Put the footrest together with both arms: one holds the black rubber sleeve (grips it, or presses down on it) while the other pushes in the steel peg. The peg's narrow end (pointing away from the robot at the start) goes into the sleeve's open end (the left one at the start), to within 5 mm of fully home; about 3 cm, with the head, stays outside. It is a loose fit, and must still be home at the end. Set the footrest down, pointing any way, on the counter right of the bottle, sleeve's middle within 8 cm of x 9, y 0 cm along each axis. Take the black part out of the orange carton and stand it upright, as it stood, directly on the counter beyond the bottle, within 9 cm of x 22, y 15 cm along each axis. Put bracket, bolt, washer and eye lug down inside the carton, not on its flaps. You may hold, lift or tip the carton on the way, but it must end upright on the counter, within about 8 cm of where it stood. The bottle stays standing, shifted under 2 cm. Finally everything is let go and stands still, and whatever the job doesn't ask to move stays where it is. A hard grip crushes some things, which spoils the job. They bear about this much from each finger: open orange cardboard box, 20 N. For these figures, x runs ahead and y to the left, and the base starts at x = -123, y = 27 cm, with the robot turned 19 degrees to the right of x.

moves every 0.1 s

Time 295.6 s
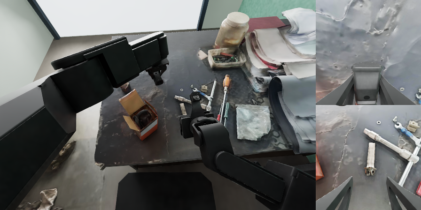C560 R526626306488576563598500519056e596603244 L494633362501600501592499538035e454559307

R501507497e501500496 L487518512498495502490
R501507497 L491510506499497501490
R501507497 L496504500
R500505498 L497500500
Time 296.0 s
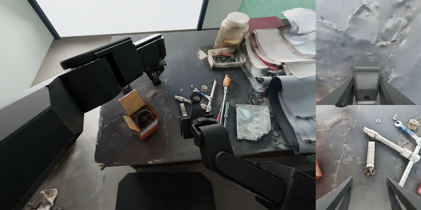C560 R526627306488577563598500518056e596603243 L492637364500600500591500541035e458559307

R500502499 L498500500
R500501498 L498500500
R500500499 L498500500
hold
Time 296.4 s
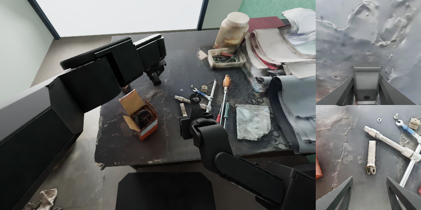C560 R526628305488577563598501518056e596603243 L492637364500600500591500541035e458559307

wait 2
R501505503
R500510506
R502520510
R502525514
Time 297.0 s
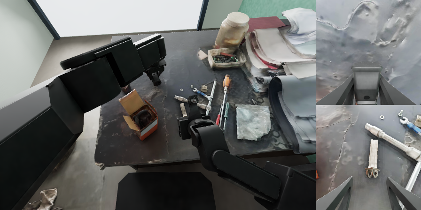C560 R525634307487576563598501520056e596604243 L492637364500600500591500541035e458559307

R503520514
R501513511
R498507510
R499505510
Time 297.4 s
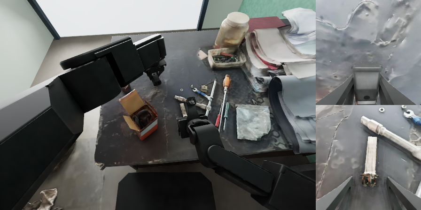C560 R526640310488577562598500519056e595604243 L492637364500600500591500541035e458559307

R499501507
R498497506
R498495506
R498495506
R498495506
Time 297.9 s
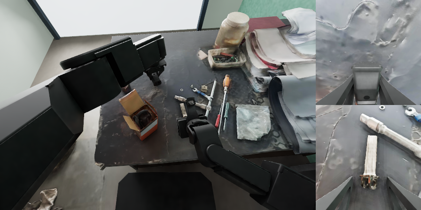C560 R526641310488578562598500519056e595604243 L492637364500600500591500541035e458559307

R498495506
R499496505
R500497503
R500498501
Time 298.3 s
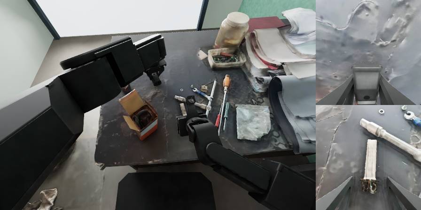C560 R526640312488577563598500518056e594604244 L492637364500600500591500541035e458559307

hold
hold
R500499500501499500460
R500499500501499500460
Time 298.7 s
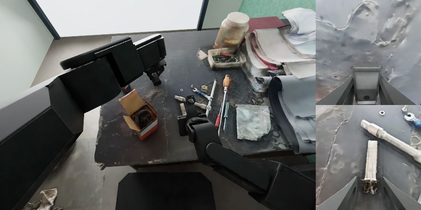C560 R525640312488576563598500519035e594604244 L492637364500600500591500541034e458559307

R501500499500500500460
R501500499500500500471
R501500499500500500471
R501500499500500500471
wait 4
R500491500502500500490
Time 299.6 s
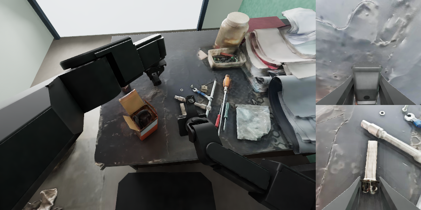C560 R525640312488576563598500519029e594604244 L492637364500600500591500541034e458559307

R500483500504500500490
R496474504508496501490
R493470506509493502490
R489481516507481501490
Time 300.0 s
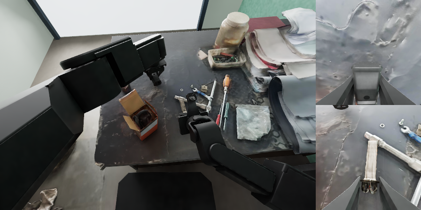C560 R522633313480571567596501527029e597602246 L492637364500600500591500541034e458559307

R482491528505470501490
R488498538505467499490
R490507541504467497490
R495511538503476496490
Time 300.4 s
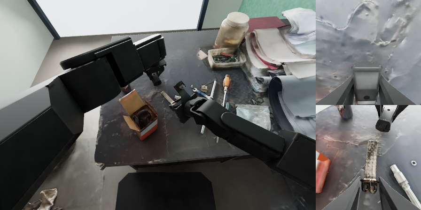C560 R512631325446566553571502570029e604592260 L492637364500600500591500541034e458559307

R497512534502484496490
R496512525501492497490
R495510521e486500513
R491504510e487504506
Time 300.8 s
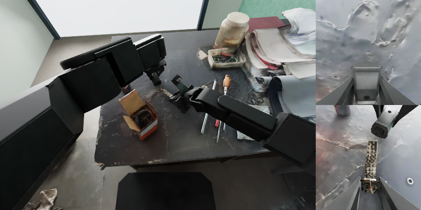C560 R511635334443567548564499577029e603588269 L492637364500600500591500541034e458559307

R492499505
R499498503
R500498503
R499498503
R499498503
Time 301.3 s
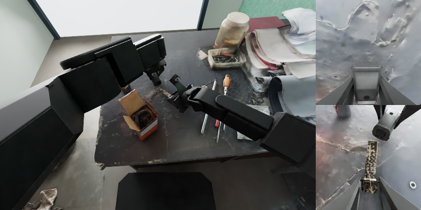C560 R510636334443567548564499577029e601589269 L492637364500600500591500541034e458559307

R499498502
R498497501
R498497501
R498497501
R498497501
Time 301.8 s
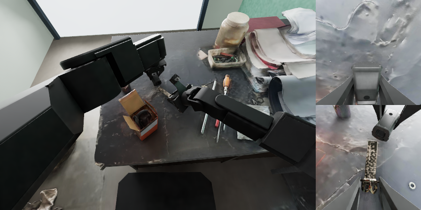C560 R510635335443567548564499577029e601589269 L492637364500600500591500541034e458559307

R499498501
hold
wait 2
R498498501499502500490
R497497503499503500490
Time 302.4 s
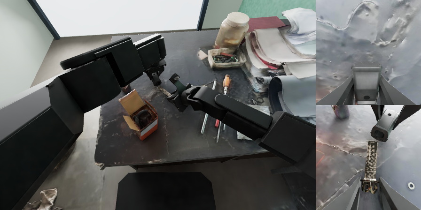C560 R510635335444567549565499576029e600589270 L492637364500600500591500541034e458559307

R495496504500504501490
R496497505500504500490
R497498501
R498499499
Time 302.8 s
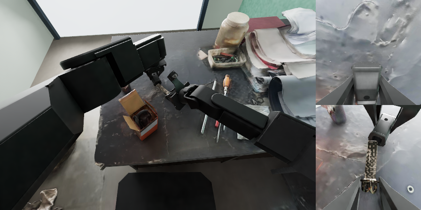C560 R508634337446567551568499573029e598590270 L492637364500600500591500541034e458559307

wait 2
R500500502
R499500504
R498499507500499500490
R497499508
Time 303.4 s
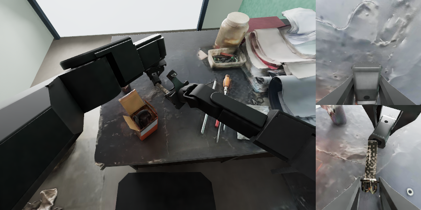C560 R508634339446567551567498574029e598590271 L492637364500600500591500541034e458559307

R501500508
R503501505
R504501505499501500490
R504500506500503501490
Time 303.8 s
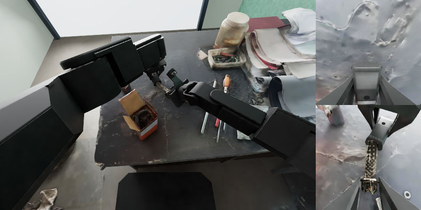C560 R508634340446567551567498574029e597589272 L492637364500600500591500541034e458559307

R500500505500506501490
R496500503500509500490
R495500500499508500490
R497499499499508501490
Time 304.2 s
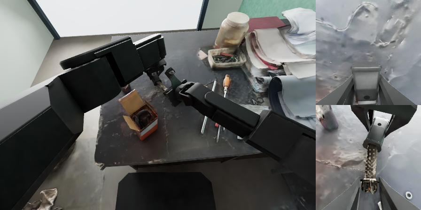C560 R506634341451568555574499567029e593592271 L492637365500600500591500541034e458559307

R496500498500509501490
R495500499500509501490
R495500499500509501490
R495499499500509501490
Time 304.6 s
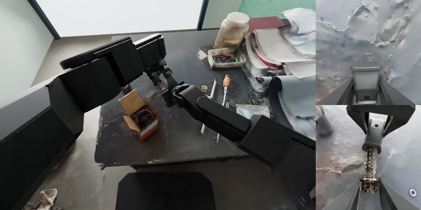C560 R504634342459567562582499557029e588595270 L492637365500600500591500541034e458559307

R495499498500508501490
R495499498500508500490
R494499498500508500490
R496500498500505501490
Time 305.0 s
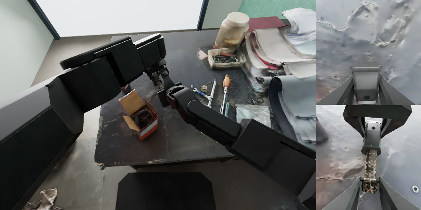C560 R502633342466567566588498547029e583598269 L492637365500600500591500541034e458559307

R498502497
R500502498
R500502498
R500502498
R500502498
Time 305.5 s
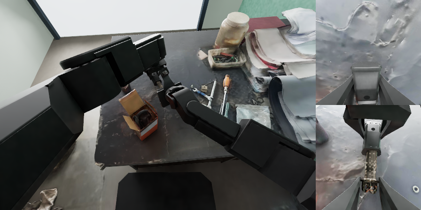C560 R502633342466567567589498546029e582599269 L492637365500600500591500541034e458559307

R500502498
R499501498
hold
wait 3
R498500505
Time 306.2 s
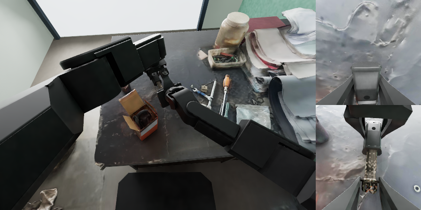C560 R502633342466567566589499546029e582599269 L492637365500600500591500541034e458559307

R495500511
R493499518
R492495524
R493494525 L501498498
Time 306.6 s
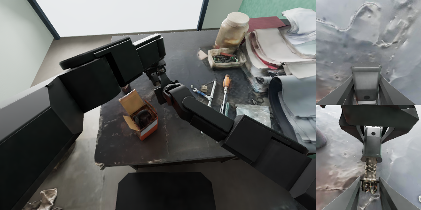C560 R499634347466567566588499547029e579598272 L491637364500600500591500541034e457559307

R494495522 L502498497
R496496518 L505498496
R495496516 L505499494
R497495512 L505499495
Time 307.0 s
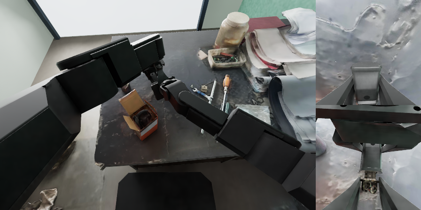C560 R496634350465567565588500548029e575597275 L489637364499600501590501543034e456560307

R503496511 L508500495
R508498507 L511505498499503499490
R509500504 L510509501499503499490
R508503501 L507513500
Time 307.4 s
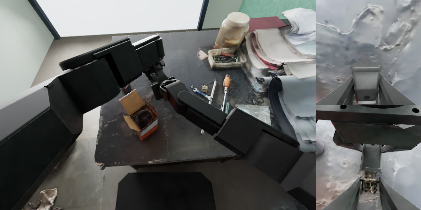C560 R497636351466568566589500546029e575597275 L491639365499600501591500540034e458560307

R507506499 L504514499
R505507499 L501510498
R503507499 L500506497
R503503501 L500502499
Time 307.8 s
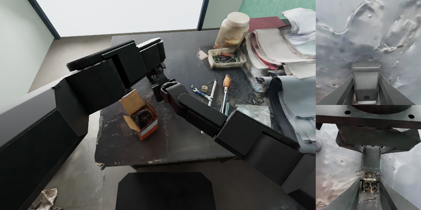C560 R497638351466567566589499546029e575597274 L491641365499600500592501540034e461560306

R504501502
R504500502
R504500501
R504500501
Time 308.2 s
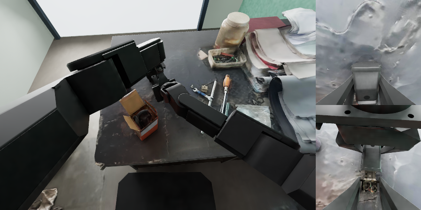C560 R497638351466567566589499546029e575597274 L491642365499600500591501541034e461560306

R504500501
R503500501
R502500501
R502500500
R502500500
R503500500
R503500501
R502500501
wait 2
R500499500499500500518 L500499500500500500518
R501499500499500500518 L500499500500500500518
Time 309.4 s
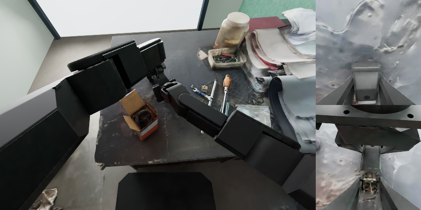C560 R498638351466567566589499546037e575597274 L491642365499600500591501541041e461560306

R501499501500500500516 L500499500500500500516
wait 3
R499498500
hold
hold
R502493497
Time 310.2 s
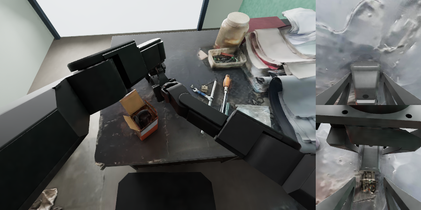C560 R498638350466567566589499546045e576597274 L491642365499600500591501541050e461560306

R504487492
R511472483 L499493500
R516462475 L500486500
R534464477495491497500 L502467502501504499500
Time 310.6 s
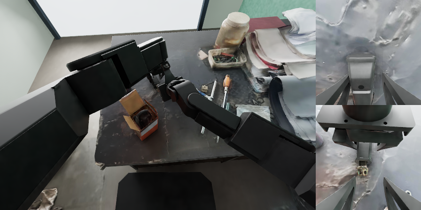C560 R505630344466571562587499549045e585595272 L494639362501600497591500541050e459559307

R547468484490485493500 L495453504502507500500
R568469501490487489500 L493436510505516501500
R570469506490487490500 L499428509505523501500
R567476502490486489500e546459499 L500428500504527501500
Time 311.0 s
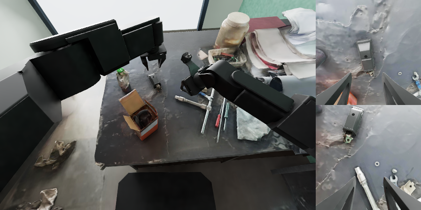C560 R529621340466586538573499568045e607579274 L493616363502600497598498521050e446549310

R569482500489486488500e540460497 L498431491504528502500
R569489499489488488500 L491448471504530502500
R575494501490489486500 L490463453503532501500
R575502496490488485500 L489483438501531501500e453474490
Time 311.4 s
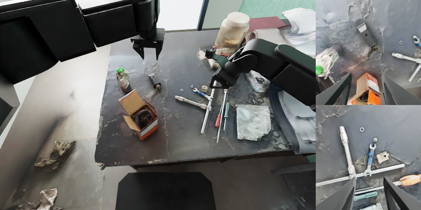C560 R556616338475595517555499584045e621564273 L490598351502600498598497482050e430537309

R574509493491488483500 L490494433501528502500e461477489
R573513489491488483496 L489494432503528503500
R572514487492488484500 L490497431502527501500
R571516487492489484495e511473498 L488500428500527501500
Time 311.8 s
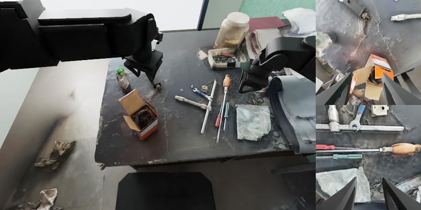C560 R583619333495600504534498594042e628553271 L487596325500600499586499449050e417531305

R570517488492489483500e507476502 L488500429500526500500e479481491
R555525494495494489500 L489507439500523500500e488482495
R538534497497500496500 L488511450501521502500
R524532496497501498500 L492527470500511501500
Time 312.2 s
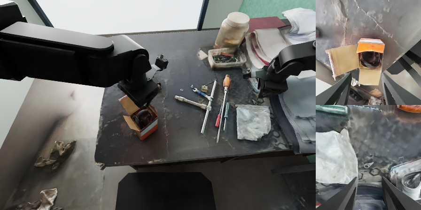C560 R603627332508600501526498597040e630549271 L484600305502600501567500426050e412528302

R513529494497501499500 L494540482498504501500
R500518496 L494537492
R493512496 L494526500499498503500
R493508497 L496512504e504500502
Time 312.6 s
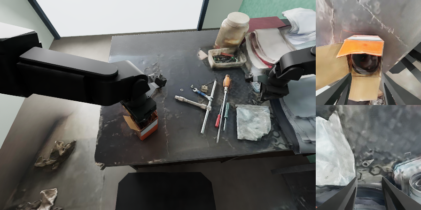C560 R607631332509600500527498596040e630550271 L483611301501600499566498425050e413535302

R493508497 L497505503
R493508497 L497502500
R492508497 L498499503
R494506497 L498500502
